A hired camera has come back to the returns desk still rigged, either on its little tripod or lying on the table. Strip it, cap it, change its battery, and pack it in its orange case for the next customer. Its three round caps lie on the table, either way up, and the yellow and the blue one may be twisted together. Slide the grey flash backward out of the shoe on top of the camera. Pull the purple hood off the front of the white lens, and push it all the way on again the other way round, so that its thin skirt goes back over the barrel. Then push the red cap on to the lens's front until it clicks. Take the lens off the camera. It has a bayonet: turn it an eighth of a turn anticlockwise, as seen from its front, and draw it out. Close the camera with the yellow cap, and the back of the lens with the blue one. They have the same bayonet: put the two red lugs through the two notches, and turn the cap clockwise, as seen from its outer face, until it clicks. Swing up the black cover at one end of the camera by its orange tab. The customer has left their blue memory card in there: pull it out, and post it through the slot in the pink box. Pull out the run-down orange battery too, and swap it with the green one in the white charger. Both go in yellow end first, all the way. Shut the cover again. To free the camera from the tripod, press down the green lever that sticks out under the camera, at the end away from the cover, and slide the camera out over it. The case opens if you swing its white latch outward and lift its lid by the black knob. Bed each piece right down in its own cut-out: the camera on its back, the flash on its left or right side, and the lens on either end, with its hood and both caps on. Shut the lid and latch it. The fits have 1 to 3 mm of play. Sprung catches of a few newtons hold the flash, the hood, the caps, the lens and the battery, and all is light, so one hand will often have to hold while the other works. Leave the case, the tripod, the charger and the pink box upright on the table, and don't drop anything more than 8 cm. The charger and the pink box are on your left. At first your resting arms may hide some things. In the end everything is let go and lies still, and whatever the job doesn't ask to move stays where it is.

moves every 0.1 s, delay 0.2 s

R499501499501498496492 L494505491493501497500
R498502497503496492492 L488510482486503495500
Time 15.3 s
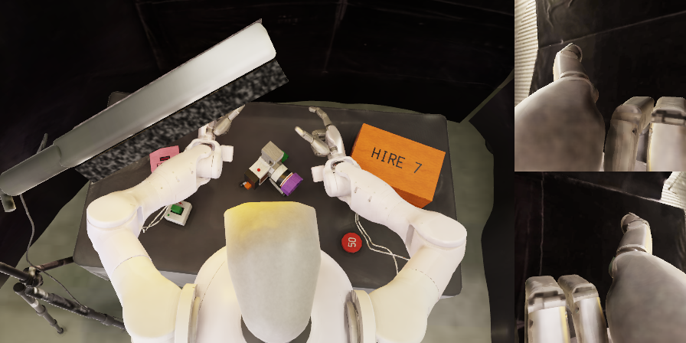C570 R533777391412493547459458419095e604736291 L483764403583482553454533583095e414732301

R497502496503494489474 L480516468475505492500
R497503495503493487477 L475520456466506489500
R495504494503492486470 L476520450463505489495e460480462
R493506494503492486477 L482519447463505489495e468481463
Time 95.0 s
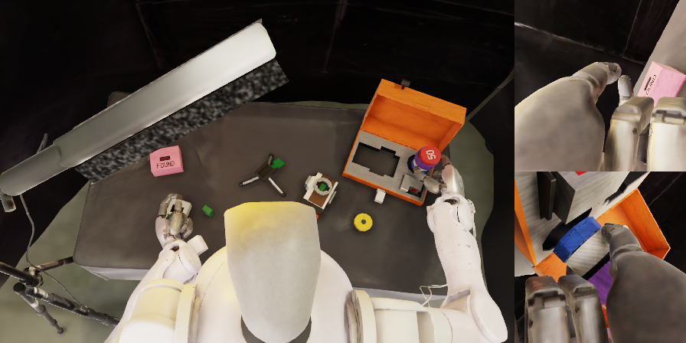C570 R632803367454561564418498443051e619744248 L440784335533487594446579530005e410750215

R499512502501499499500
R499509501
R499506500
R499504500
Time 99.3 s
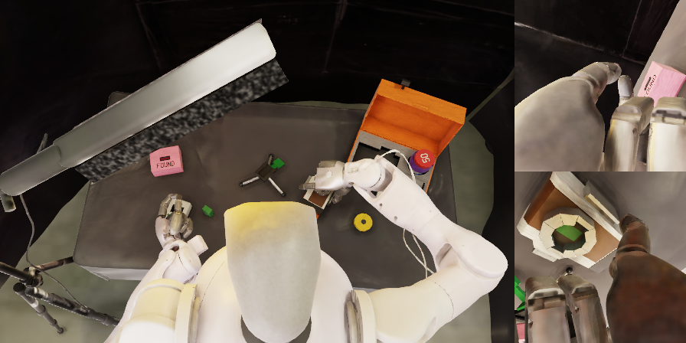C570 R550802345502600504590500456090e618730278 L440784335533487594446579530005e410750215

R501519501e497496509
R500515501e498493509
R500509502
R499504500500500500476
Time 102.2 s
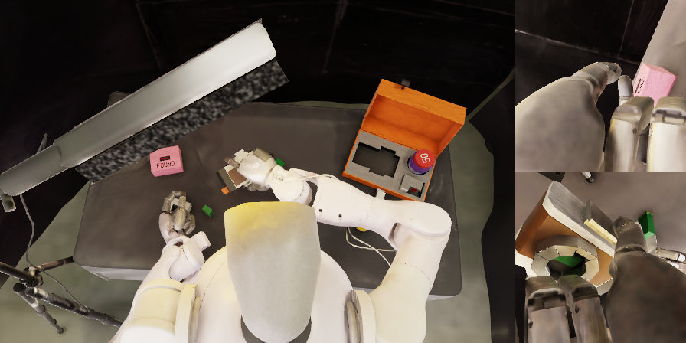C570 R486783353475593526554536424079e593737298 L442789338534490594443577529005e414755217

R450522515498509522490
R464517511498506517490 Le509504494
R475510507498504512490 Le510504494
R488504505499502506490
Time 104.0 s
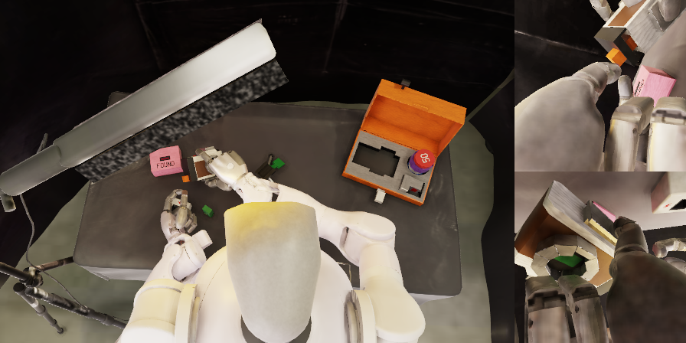C570 R460793361447579530525548416078e569753296 L443790340534490593443577529005e418757217

L501497513e510509507
L500497509
L499498506
L495496503
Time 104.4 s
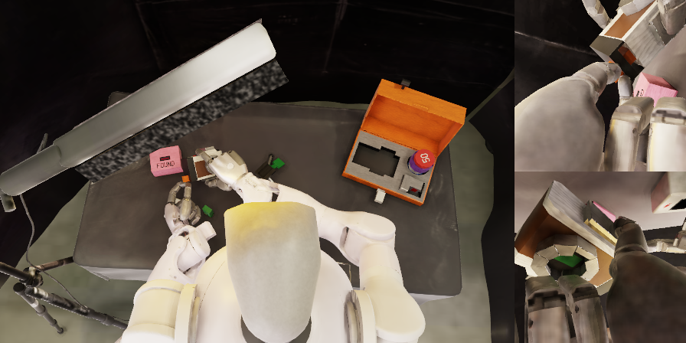C570 R460793361447579530524548416078e569753296 L445789346534490594444578528005e421761221

R500502498 L492493502
R500502498 L487488504e500499497
R499502498 L483484506e499498497
R498502497 L483482510
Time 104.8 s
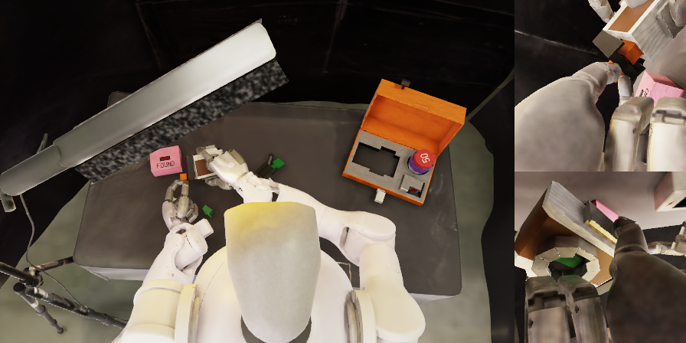C570 R460793362447579531524549416078e569753297 L442787348533490594444578528005e419761222

R498501497 L483481514
R498501496 L486480521
R498501496 L489481525
R497500496 L493483528e499507524
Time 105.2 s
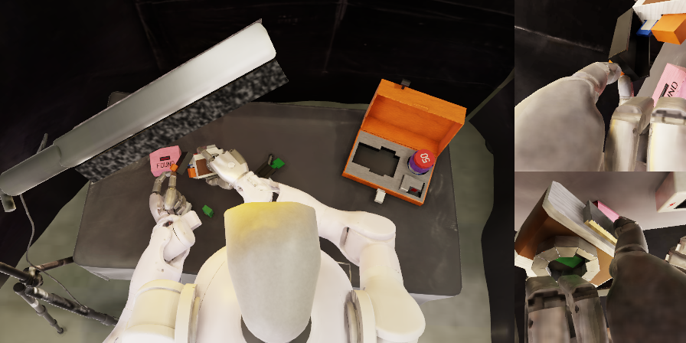C570 R461793362448579531523549416078e569753297 L434780353533490594443578528005e417760224

R496500496 L496485529e502509526
R497499497 L494488516499502500500
R498499498 L489491504498503500500
L491504485493508502508
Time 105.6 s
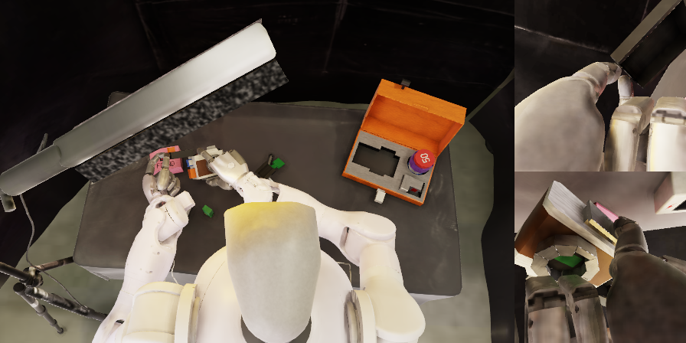C570 R460793361447579530524548416078e569753296 L431773364534490594444578528005e414762233

L497516470489514504508
L516525474490513505513
L533529482492511505510
L531520491496507504506
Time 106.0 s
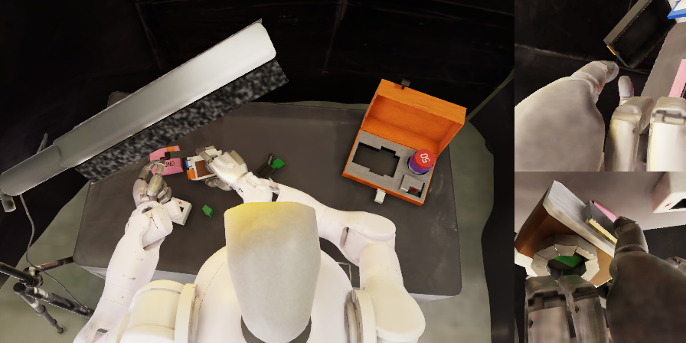C570 R460793361447579530525548416078e569753296 L430776356547502588445579528013e406754229

L524510498499502502500
L512504500
L502500500
Le496497502
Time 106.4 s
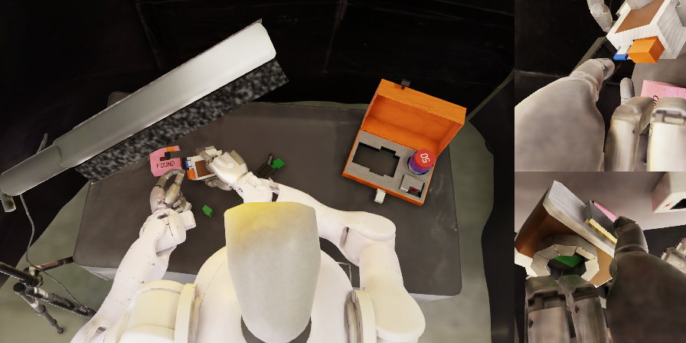C570 R460793361447579530525548416078e569753296 L441784353554509584444578528020e405753230

hold
hold
hold
hold
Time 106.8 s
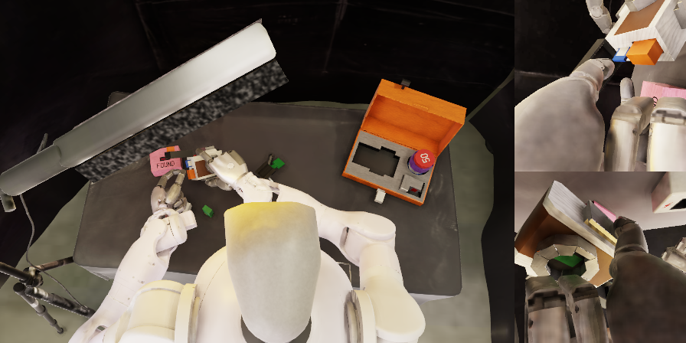C570 R460793361447579530525548416078e569753296 L441784353554509584443578528020e405753230

hold
L503501504
L506502508
L509502513
L511502517500499500500
L508501513
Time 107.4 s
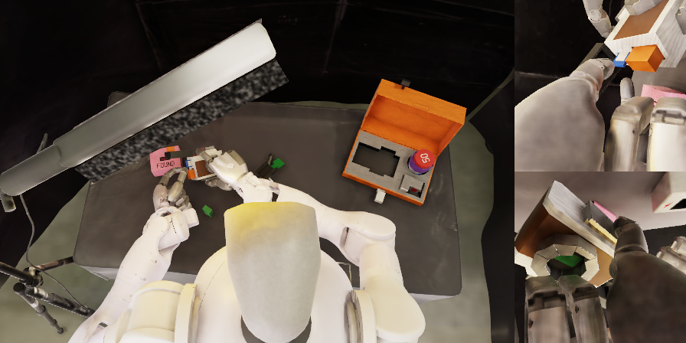C570 R460793361447579530525548416078e569753296 L443784355554509584443578528020e405755233

L505500509
L502501504500500500479
L500500501500500500479
hold
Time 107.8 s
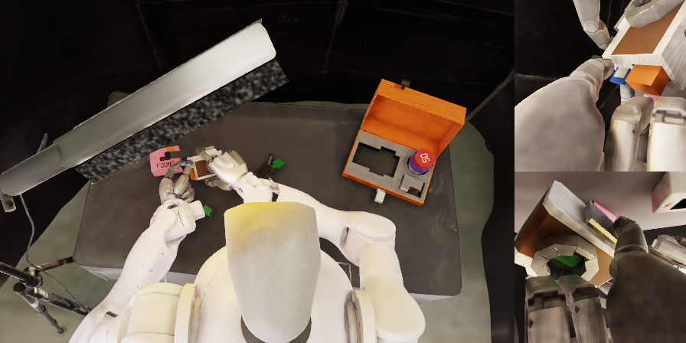C570 R460793361447579530525548416078e569753296 L446785360553509584443578527011e407757238

hold
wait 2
L498499499
L495498497
L491495495
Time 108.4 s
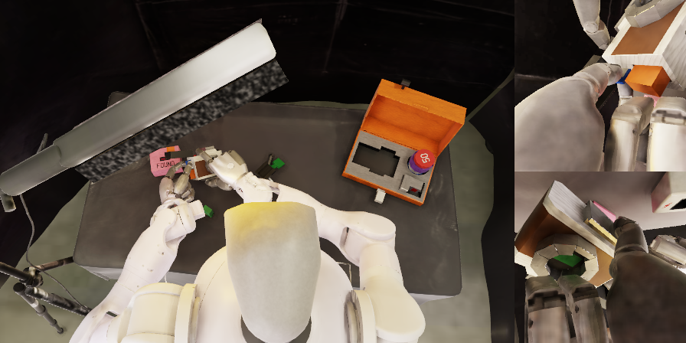C570 R460793361447579530525548416078e569753296 L446784360553509584443578527002e407757238

L487494494
L481498493500504503500
L477502493500507506500
L468507493500512510500
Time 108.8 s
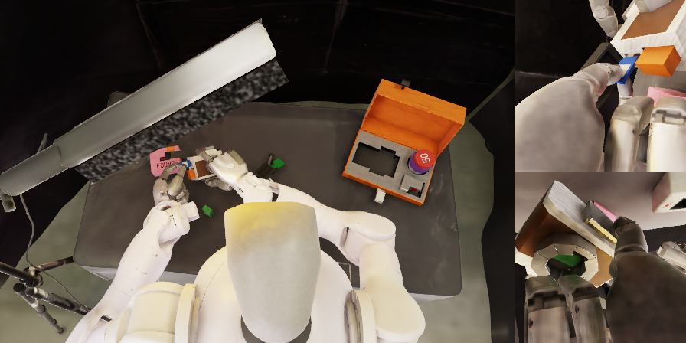C570 R460793361447579530525548416078e569753296 L441782358554509584443577528002e404754235

L460511492500518514500e469459499
L458513494501523518500e468455508
L457513496501527521500
L466510500502528522500
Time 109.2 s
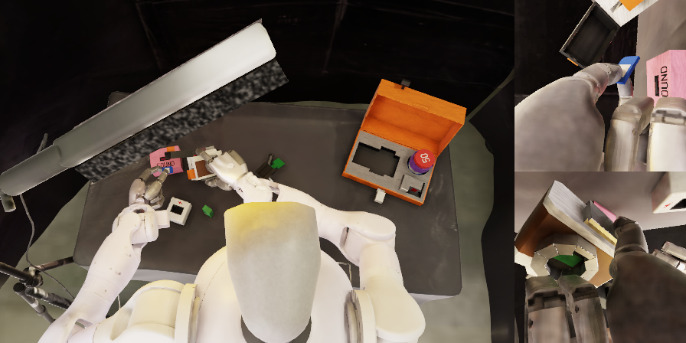C570 R460793361447579530525548416078e569753296 L426786355569520569438566542002e394741234

L476507504503529522500
L490504510504529521500
L501501515505528522500
L514498523507527522500
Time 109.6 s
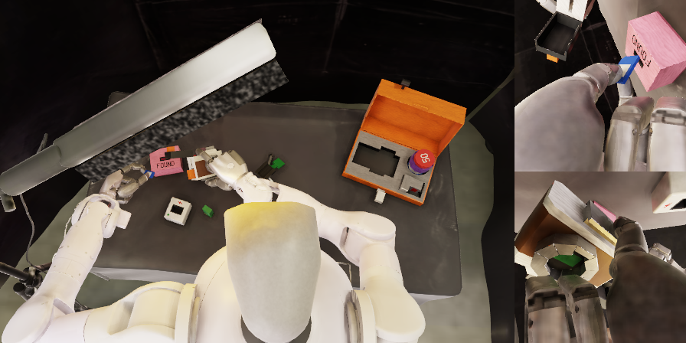C570 R460793361447579530525548416078e569753296 L414791355582544536445544571002e386729244

L524498528509528521500
L526502530511524521500
L524506531513520521500
L513508522510513514500
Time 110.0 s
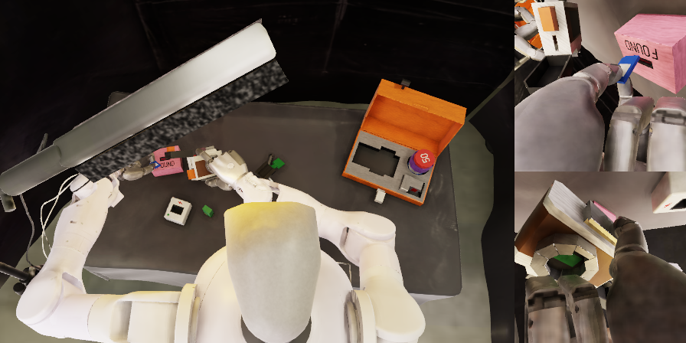C570 R460793361447579530525548416078e569753296 L420792365571569510469520593002e389733258

L502508513507506508500
L500506505504502504500
hold
hold
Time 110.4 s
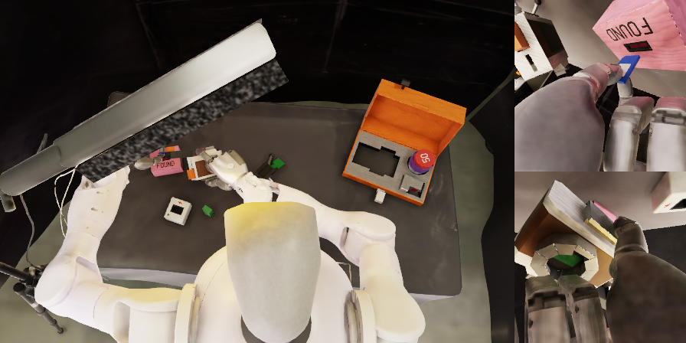C570 R460793361447579530525548416078e569753296 L424795373558581509482502598002e393738266

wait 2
L500501500498498502500
L500502499496497504500
L500505498495496504500
L500508498495495504500
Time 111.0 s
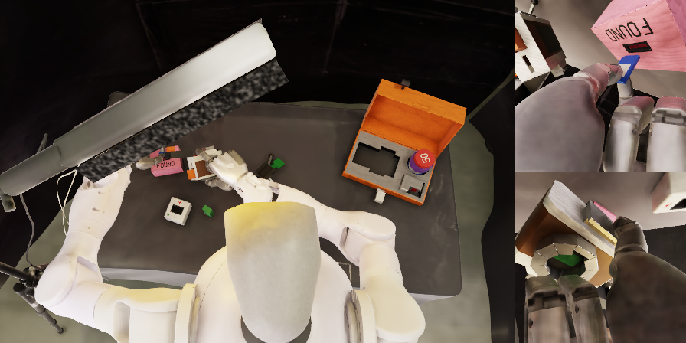C570 R460793361447579530525548416078e569753296 L424796373556583508480503598002e393739266

L501510499497498503500
L501511499
L500509499
L500506500
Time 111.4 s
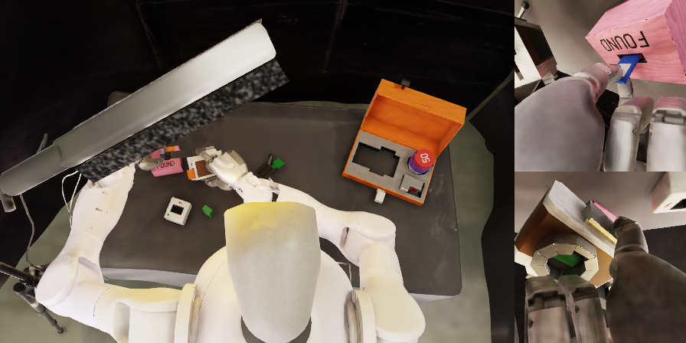C570 R460793361447579530525548416078e569753296 L424799373551586507476507597002e393739266

L500503500
hold
hold
hold
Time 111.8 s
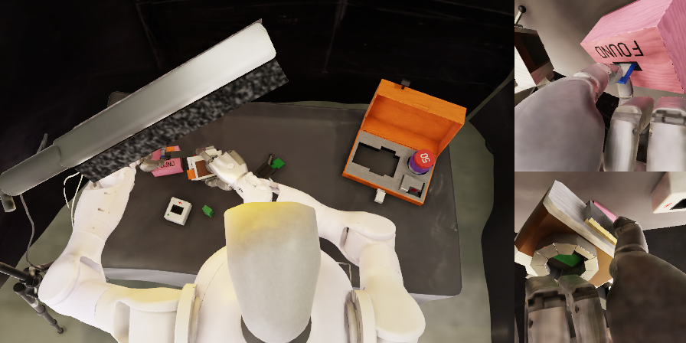C570 R460793361447579530525548416078e569753296 L424801373551586506476507597002e394740266

R500498499494498503490 L500500500500500500522
R501496498488497506490 L500500500500500500522
R503491498481494511490 L500500500500500500513
R504488497474491516490
R508487498472491517490 L500494500
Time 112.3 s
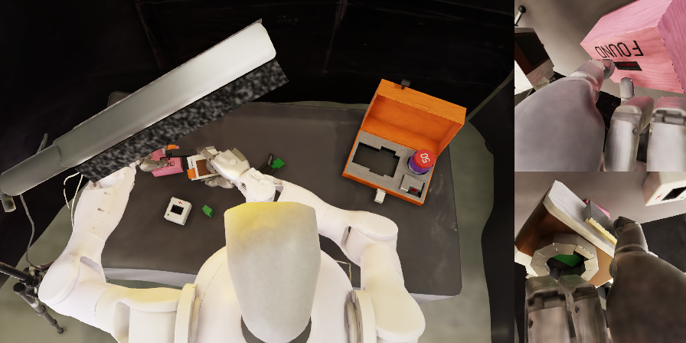C570 R460792360440578516525538411078e570752296 L424801373551586506476507597018e394740266

R509487496473490518490 L500488500
R508490497481493514490 L507480496501498494500
R506494497487496509490 L514473491503497488500
R503497497493498505490 L521472479506496479516
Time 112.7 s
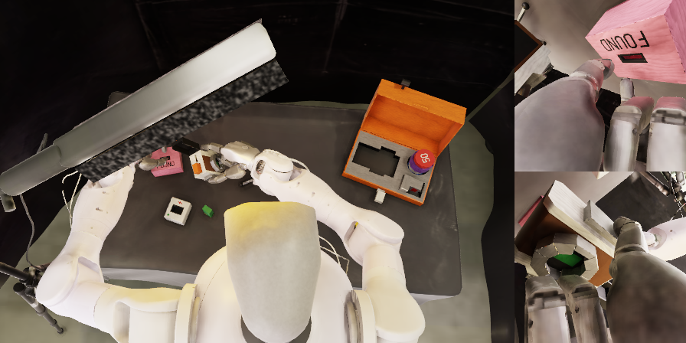C570 R463786358423560478532508406078e572752296 L425797373553584507476507597019e393738265

L527471469508495471516
L525474464510496468516
L522476462511496466510e494490472
L523480468510495467506e502505477
